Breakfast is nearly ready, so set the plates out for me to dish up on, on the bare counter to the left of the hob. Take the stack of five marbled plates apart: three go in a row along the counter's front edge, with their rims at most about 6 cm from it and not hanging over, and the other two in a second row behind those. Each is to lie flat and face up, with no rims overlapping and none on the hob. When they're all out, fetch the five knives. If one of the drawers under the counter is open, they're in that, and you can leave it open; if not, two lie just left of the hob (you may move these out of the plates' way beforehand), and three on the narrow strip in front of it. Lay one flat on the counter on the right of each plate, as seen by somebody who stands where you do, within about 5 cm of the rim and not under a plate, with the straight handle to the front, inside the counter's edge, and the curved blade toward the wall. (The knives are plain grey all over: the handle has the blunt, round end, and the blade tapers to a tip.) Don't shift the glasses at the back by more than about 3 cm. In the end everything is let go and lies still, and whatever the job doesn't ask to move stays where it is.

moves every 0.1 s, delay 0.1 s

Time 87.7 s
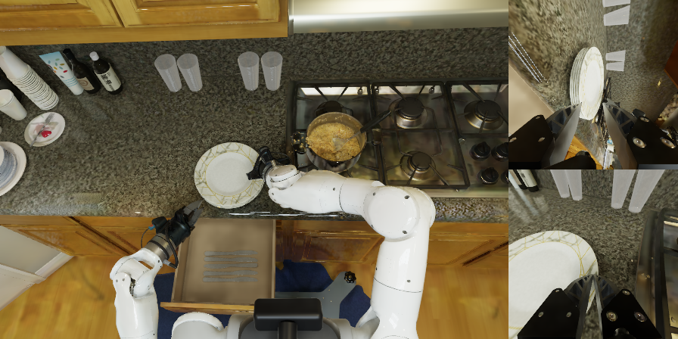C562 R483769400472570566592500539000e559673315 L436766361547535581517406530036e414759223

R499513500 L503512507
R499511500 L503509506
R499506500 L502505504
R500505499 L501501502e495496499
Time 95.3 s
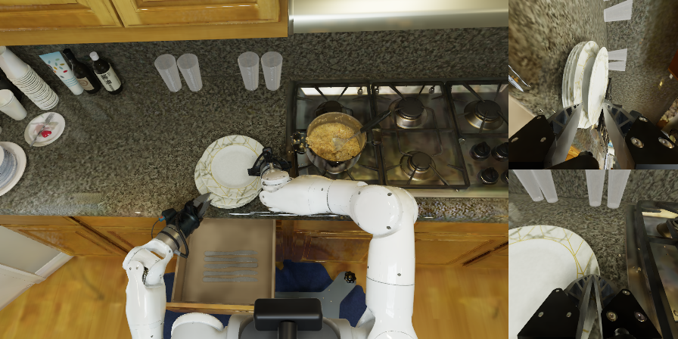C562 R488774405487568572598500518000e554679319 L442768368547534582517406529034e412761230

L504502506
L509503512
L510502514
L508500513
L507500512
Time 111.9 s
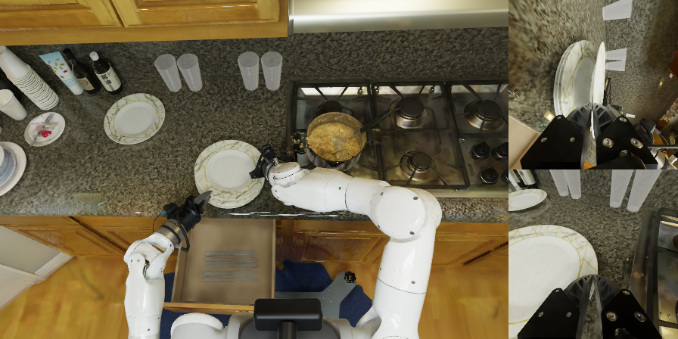C562 R486765399473572564592500539000e563672314 L443767372548534581517406529003e408759233

R500493504 L499496498
R500496503 L499496498
R500497502 L498494498
R500498502 L498494497
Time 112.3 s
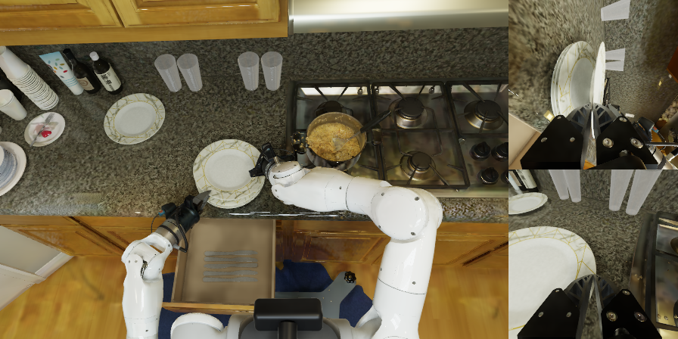C562 R485764400473571565592500539000e563671314 L442764371548534581517406529003e407758232

L498495498
L499498499
hold
hold
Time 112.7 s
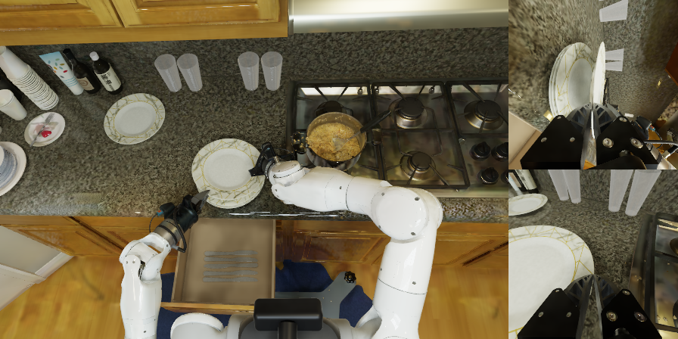C562 R485763400473571565592500539000e563671314 L442763371548534581517406529003e406758233

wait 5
L496497514500499500498
L492494528499498500498
L492493528
L493495528500498500498
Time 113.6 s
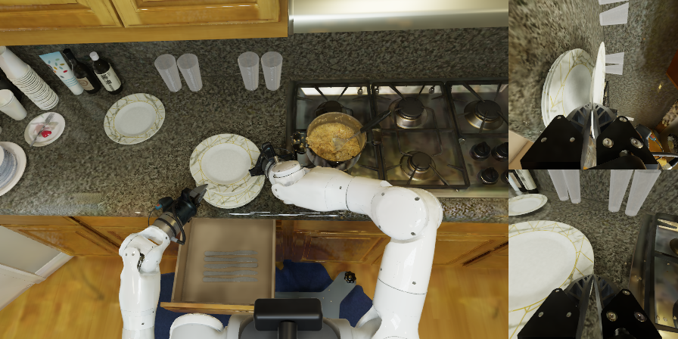C562 R486763400473571565592500539000e563671314 L439761379546535582517406530003e403757240

L492498533
L491497536500498501498
L493497524
L494499523
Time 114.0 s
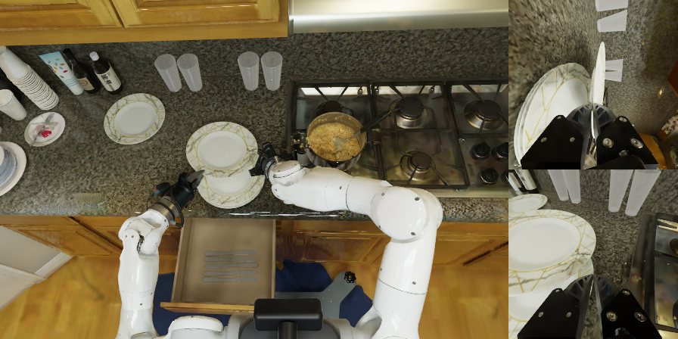C562 R486763400473571565592500539000e563671314 L436760391543535583516406531003e401756251

L492502531500499500498
L489501536
L494500524
L493502524500499500498
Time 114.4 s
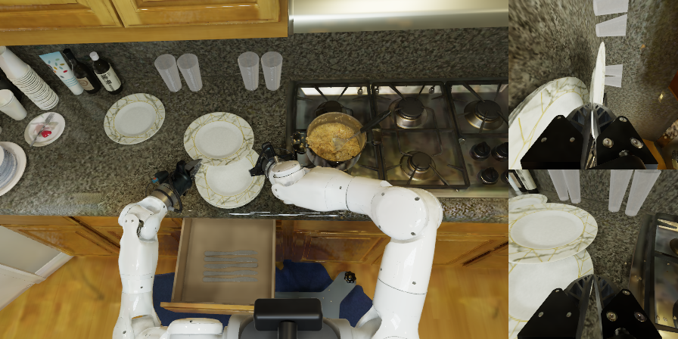C562 R486763400473571565592500539000e563671314 L433761402542535583516406532003e401755262

L491505530
L489505535500498500498
L494502524
L495502524
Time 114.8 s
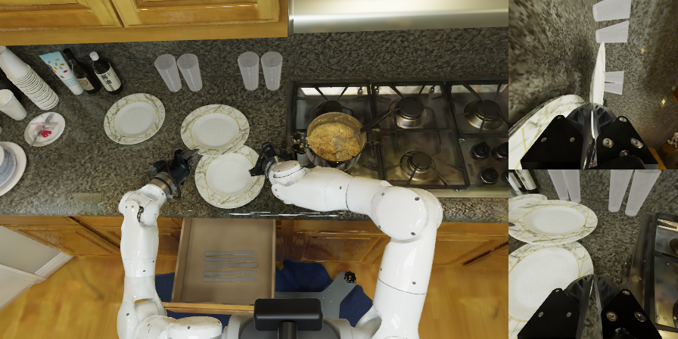C562 R486763400473571565592500539000e563671314 L429763413541536584515407532003e403754272

L492505531501499500498
L489506535
L494503523
L493503524500497500498
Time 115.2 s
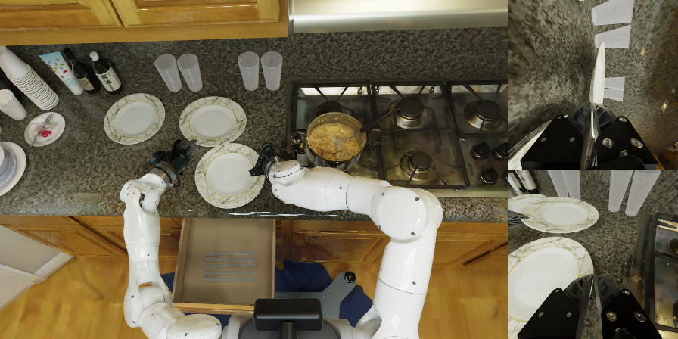C562 R486763400473571565592500539000e563671314 L426766424540535585515406532003e406752282

L492505528500497501498
L494505527499497500498
L494503522
L497507514
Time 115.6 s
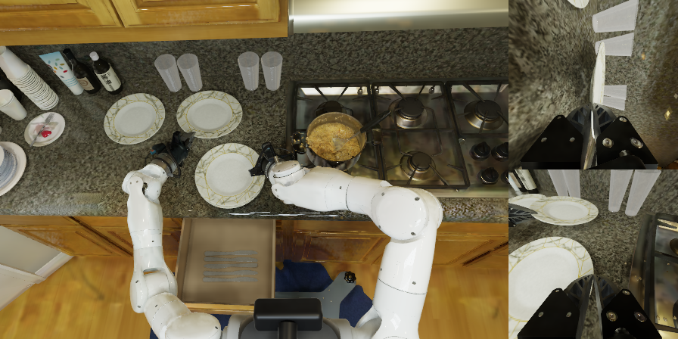C562 R485763400473571565592500539000e563671314 L423768433536536586514407533003e409750289

L499510507
L500512504
L500508504
L500506503
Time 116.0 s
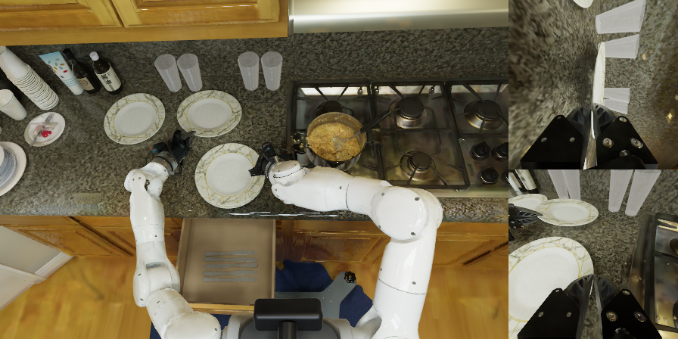C562 R485763400473571565592500539000e563671314 L422773436536536586514407534003e411749292

L500503502
L501504501
L501504501
L501506501
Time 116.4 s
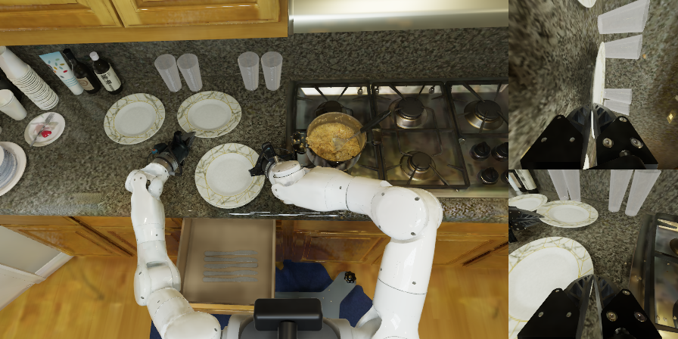C562 R485763400473571565592500539000e563671314 L422774437536536586513407534003e411749293

L501505500500499500540
L501502500500499500540
L502501500500500500540
L501502500500500500536
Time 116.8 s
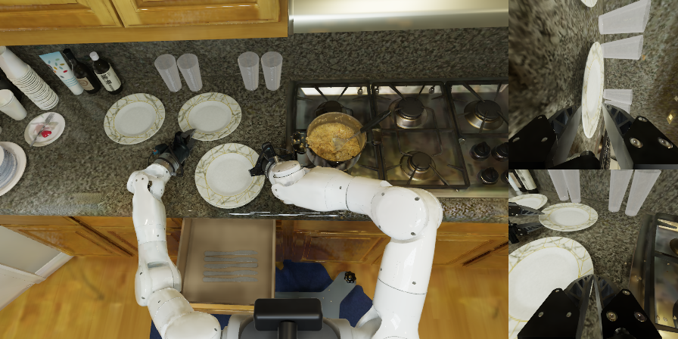C562 R485763400473571565592500539000e563671314 L422775437535536587513407533046e412749293

L500502500500500501523
L500503499499500501509
L500502499
hold
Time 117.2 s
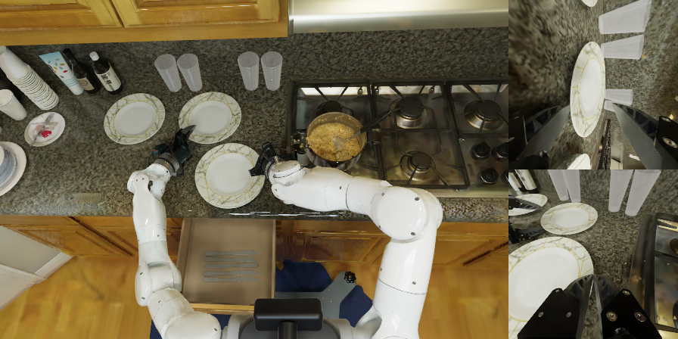C562 R485763400473571565592500539000e563671314 L422775437535536587513407533068e411750291

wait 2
L495500488
L490500477
L487492472
L489484472
